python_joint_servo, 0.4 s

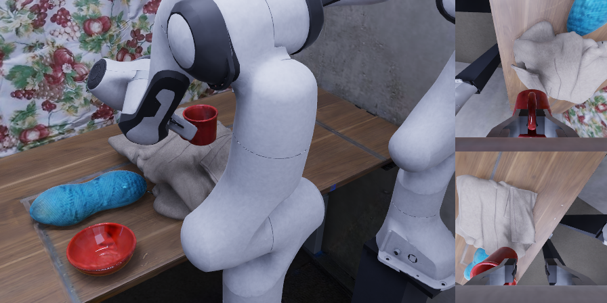R joints 6 -16 15 -136 18 121 117, 420 -48 337, -4 19 -98, -86 -50 -6, 36. L joints -6 -10 5 -144 -57 125 -16, 448 138 277, 9 -70 -71, 99 14 -1, 9. Camera -455 628 856, 69 -49 -54, -58 -82 0
right.servo_j([0.109, -0.272, 0.262, -2.367, 0.305, 2.117, 2.035])
right.gripper.move(0.036)
left.servo_j([-0.112, -0.179, 0.092, -2.521, -0.995, 2.190, -0.279])
left.gripper.move(0.009)

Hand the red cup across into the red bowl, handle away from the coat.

right.servo_j([0.088, -0.351, 0.207, -2.442, 0.224, 2.089, 1.837])
left.servo_j([-0.023, -0.233, 0.183, -2.563, -0.879, 2.092, -0.206])
left.gripper.move(0.000)
